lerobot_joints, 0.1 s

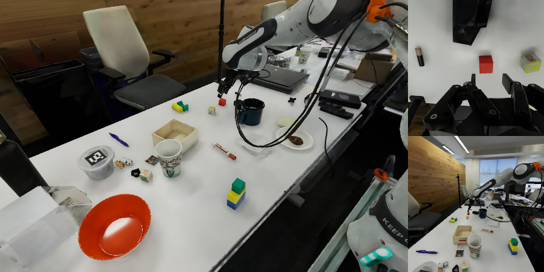R joints -35 65 21 -68 -8 147 -36, 780 -259 64, 34 10 -94, -25 97 1, 54. Camera 86 433 572, 61 -49 -63, -64 -77 -1
{"j1.pos": -35.3, "j2.pos": 64.7, "j3.pos": 21.3, "j4.pos": -68.3, "j5.pos": -7.8, "j6.pos": 147.2, "j7.pos": -35.8, "grip.pos": 62}

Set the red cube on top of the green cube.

{"j1.pos": -34.3, "j2.pos": 67.4, "j3.pos": 20.7, "j4.pos": -64.6, "j5.pos": -8.4, "j6.pos": 145.8, "j7.pos": -36.4, "grip.pos": 63}
